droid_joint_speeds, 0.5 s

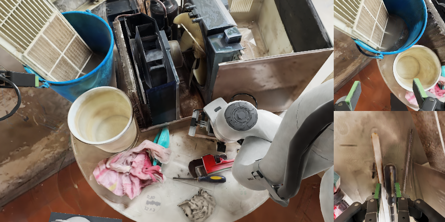R joints 26 12 -10 -156 -50 178 -16, 388 -149 28, 21 -1 -98, 97 -11 21, 28. L joints 6 -62 6 -160 1 127 11, 352 368 400, 48 1 -88, 2 -100 0, 91. Camera 100 -28 844, 41 9 -91, 10 -99 -6

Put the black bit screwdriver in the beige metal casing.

[0.03, 0.04, -0.03, 0.02, -0.01, 0.01, 0.02, 1.00, 0.00, 0.00, 0.00, 0.00, 0.00, 0.00, 0.00, 0.00]
